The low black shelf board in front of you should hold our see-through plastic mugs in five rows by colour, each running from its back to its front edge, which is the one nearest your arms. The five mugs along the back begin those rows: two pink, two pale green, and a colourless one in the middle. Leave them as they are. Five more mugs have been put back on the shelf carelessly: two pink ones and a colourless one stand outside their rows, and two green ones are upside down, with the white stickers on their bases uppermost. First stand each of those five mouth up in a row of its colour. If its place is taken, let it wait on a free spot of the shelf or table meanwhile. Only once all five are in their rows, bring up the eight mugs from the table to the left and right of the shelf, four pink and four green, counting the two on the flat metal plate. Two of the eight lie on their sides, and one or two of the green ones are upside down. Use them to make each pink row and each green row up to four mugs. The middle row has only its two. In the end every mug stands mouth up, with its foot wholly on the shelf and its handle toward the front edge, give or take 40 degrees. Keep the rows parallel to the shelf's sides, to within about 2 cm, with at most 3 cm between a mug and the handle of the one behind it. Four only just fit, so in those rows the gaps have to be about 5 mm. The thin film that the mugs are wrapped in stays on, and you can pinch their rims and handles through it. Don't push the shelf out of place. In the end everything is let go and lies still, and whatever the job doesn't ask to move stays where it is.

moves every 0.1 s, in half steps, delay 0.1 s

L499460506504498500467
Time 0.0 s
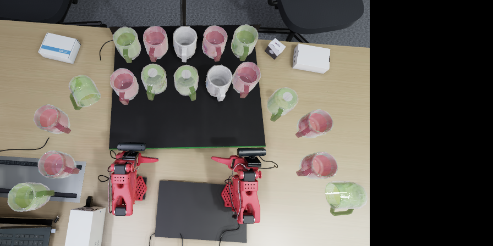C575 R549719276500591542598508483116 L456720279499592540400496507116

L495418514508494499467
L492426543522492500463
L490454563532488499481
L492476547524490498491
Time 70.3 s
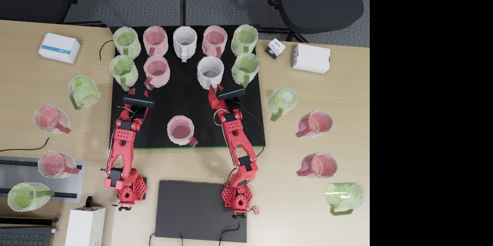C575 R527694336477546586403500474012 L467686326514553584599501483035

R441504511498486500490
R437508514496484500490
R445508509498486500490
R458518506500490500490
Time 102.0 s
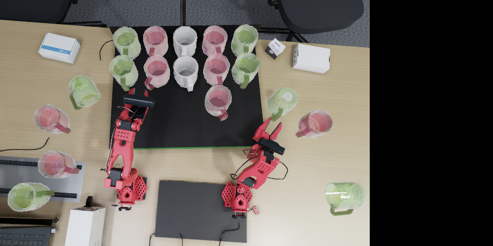C575 R584711309547503588412499547036 L467686326514553584599501483035

R510514495500504498500
R508508495
R506504497
R504504498
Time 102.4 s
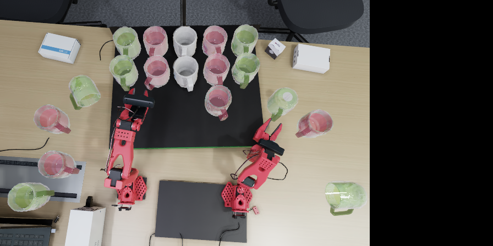C575 R585713309548502588412499548036 L467686326514553584599501483035

R504502498
R504504498
R504504498
R504502498
hold
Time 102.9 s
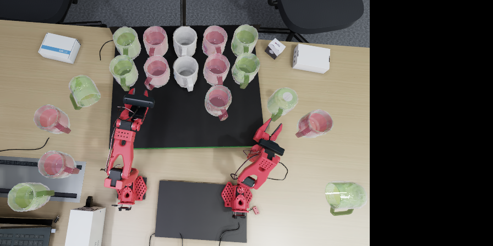C575 R586713308548502588412499548036 L467686326514553584599501483035

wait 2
R510508517
R519516534502500500500
R524516542
R524514542504500498500
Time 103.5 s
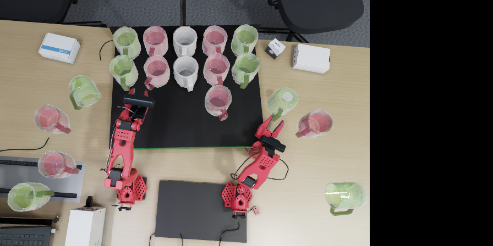C575 R588715313549500587413499549036 L467686326514553584599501483035

R514508525
R503502508
R508502495500504502465
R515500491500506502465
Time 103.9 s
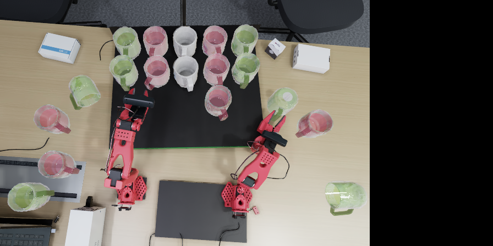C575 R591716317549498587413499549031 L467686326514553584599501483035

R511500493500506502476
R502502498498502500490
R502478496500502500490
R499454494500502502490
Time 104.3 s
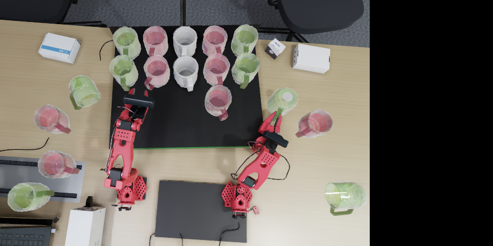C575 R592716316550499586414499550012 L467686326514553584599501483035

R499440492
R497436494
R498460496
R500484498
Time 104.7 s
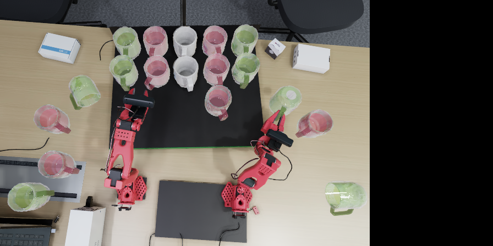C575 R592707315551503586414499551012 L467686326514553584599501483035

R500494500
R500492500
R500492500
R500490500
R500492500
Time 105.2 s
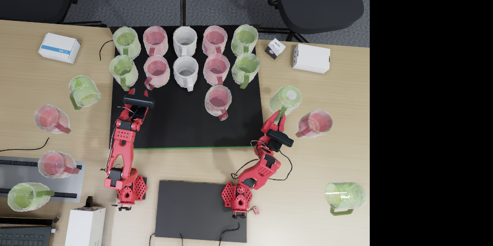C575 R592707314551503586414499551012 L467686326514553584599501483035

R500494500
hold
hold
R494492503493498485490
R486486505483494471490
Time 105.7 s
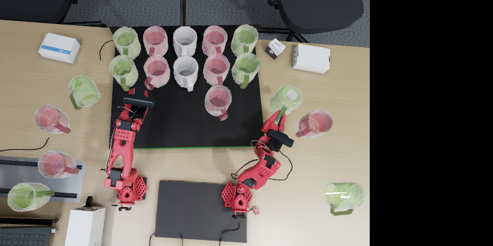C575 R592706314551502586414501551012 L467686326514553584599501483035

R482486506479494468490
R480488506479492468490
R480488504481492468490
R480486504481492468490
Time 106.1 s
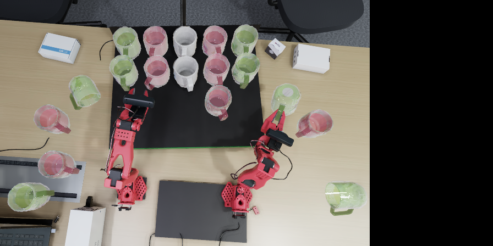C575 R590703315549502587415524547012 L467686326514553584599501483035

R478488504481492466490
R478490504481492466490
R480490504481492468490
R480486506481492468490
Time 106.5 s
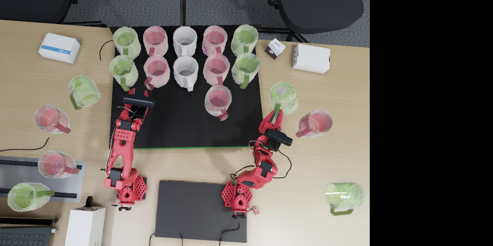C575 R586700315545502589424553537012 L467686326514553584599501483035

R480488504481492466490
R480488504483492465490
R480490504483492465490
R478488504483492465490
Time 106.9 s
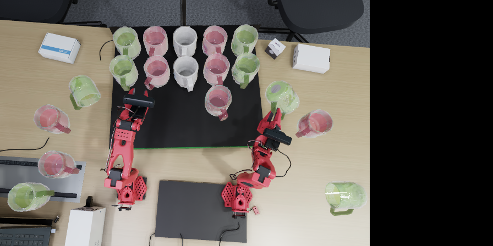C575 R583697315542502591439575526012 L467686326514553584599501483035

R480488502483492465490
R480490502483494465490
R480490504483492465490
R480488504483492465490
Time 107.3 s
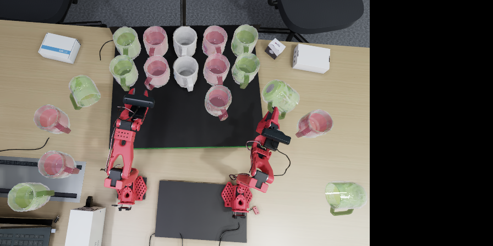C575 R580695315539503592460591514012 L467686326514553584599501483035

R480488502485492465490
R480490502485492465490
R478490502485492465490
R480488502487492465490
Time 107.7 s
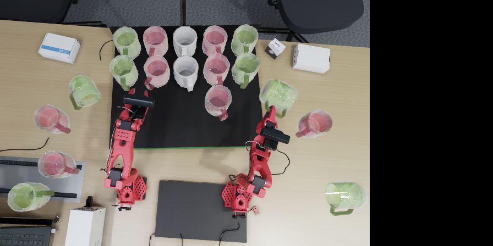C575 R577692315535503594484599502012 L467686326514553584599501483035

R480490502487492463490
R480490502487492463490
R480492502487492465490
R480492500487492465490
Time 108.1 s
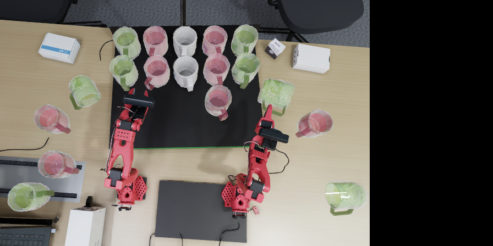C575 R574689315532503595511599493012 L467686326514553584599501483035

R480492500487492463490
R480494500487492463490
R480494502489492465490
R480496502489492465490
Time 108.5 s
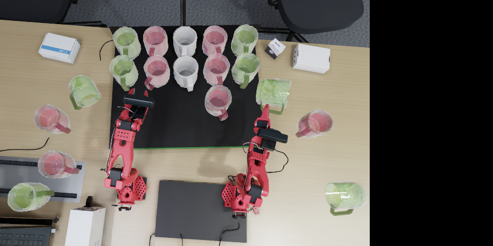C575 R571687315529503596537592486012 L467686326514553584599501483035

R480496500489492463490
R480498500489492463490
R482498500489492463490
R482498498489494463490
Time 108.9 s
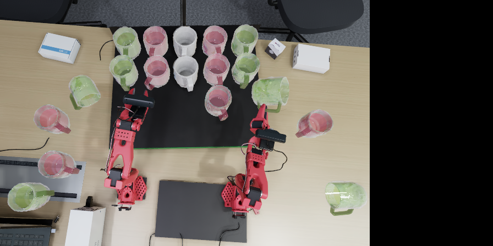C575 R568686315525503597561577482012 L467686326514553584599501483035

R482500498491492463490
R480502500489492463490
R482504500489492463490
R482502498491492463490
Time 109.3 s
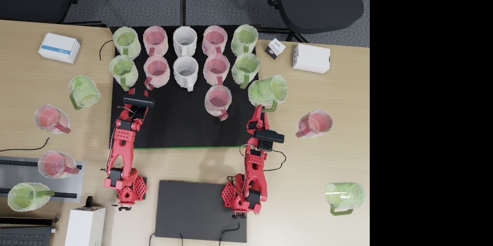C575 R565686314522504597580556480012 L467686326514553584599501483035

R484508497491494463490
R482512498493492463490
R482520498493492463490
R482522498493492463490
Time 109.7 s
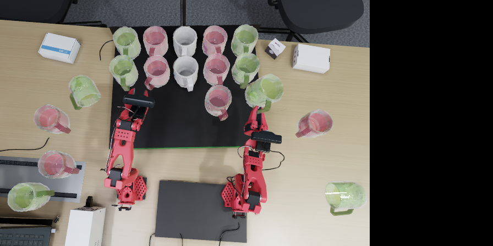C575 R562687313519504598593531481012 L467686326514553584599501483035

R484548497491492467490
R486568497493494468490
R490554497492496481490
R492546501495496490490
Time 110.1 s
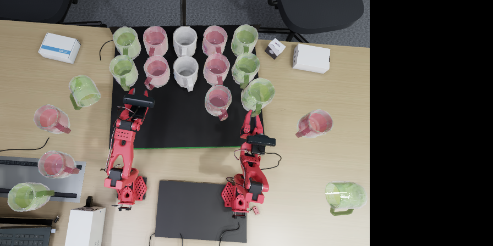C575 R560696313516504599598508484012 L467686326514553584599501483035

R492552505497496490490
R492554505495496490490
R494520505501498494490
R497516506
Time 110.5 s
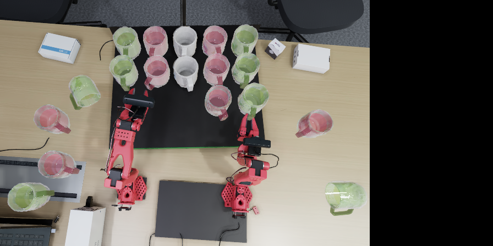C575 R559706313515505599599502485012 L467686326514553584599501483035

R497524508
R497524510
R497516508
R497510506
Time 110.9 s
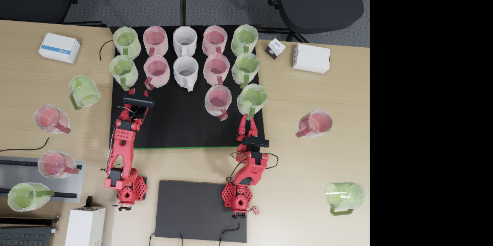C575 R560710314515505599599502485012 L467686326514553584599501483035

R497510506
R497512508
R497514508
R497512508
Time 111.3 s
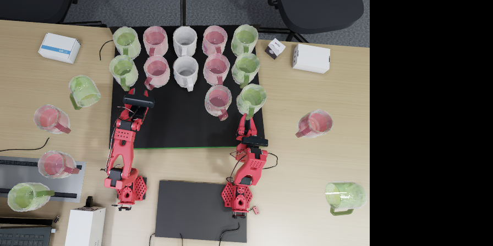C575 R560712315515505599599502485012 L467686326514553584599501483035

R494510505
R494506503
R494504501
R496506500
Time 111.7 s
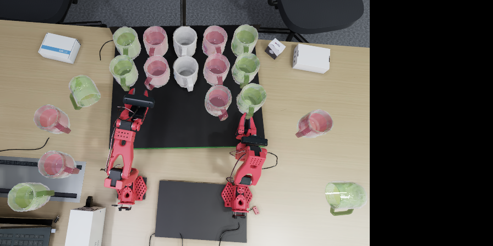C575 R560713316515503599599501485012 L467686326514553584599501483035

R496506500
R494506501
R496504500
hold
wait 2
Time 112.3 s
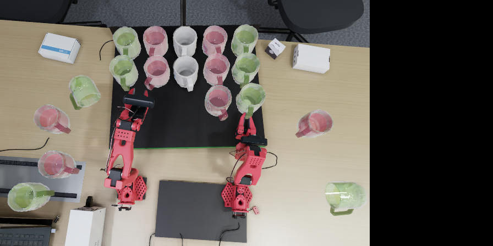C575 R559713316514503599599501485012 L467686326514553584599501483035

R510500499500504500526
R520500498500508502526
R516500499500506502522
R510502497500504500506
R502480474
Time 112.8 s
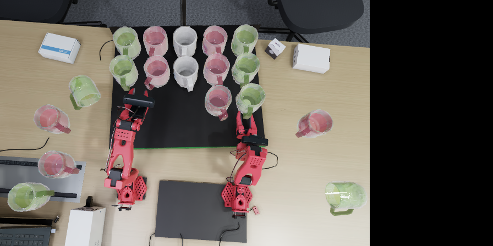C575 R561712316516502599599501484036 L467686326514553584599501483035

R498454452
R503444445497506506500
R508448453493508511500
R507470469495506509500
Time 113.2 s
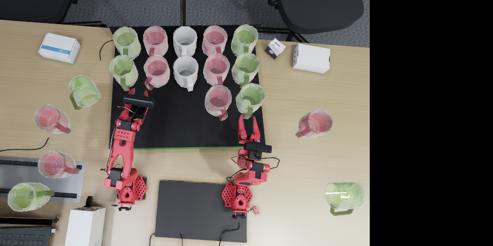C575 R560701309517498598598501483036 L467686326514553584599501483035

R522480482500512520500
R541480490501520534500
R548482494507522535500
R546492494509522533500
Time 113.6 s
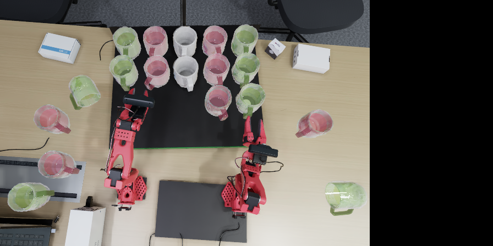C575 R565695305526501597595517474036 L467686326514553584599501483035

R545498492509522533500
R545504492509522533500
R547506490511522533500
R547506488513522533500
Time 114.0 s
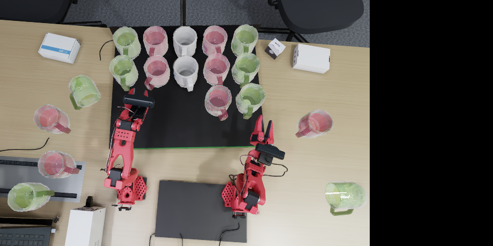C575 R574694304539501592584540464036 L467686326514553584599501483035

R547504484515522531500
R547506482515522531500
R547506482517522531500
R546506480519522530500
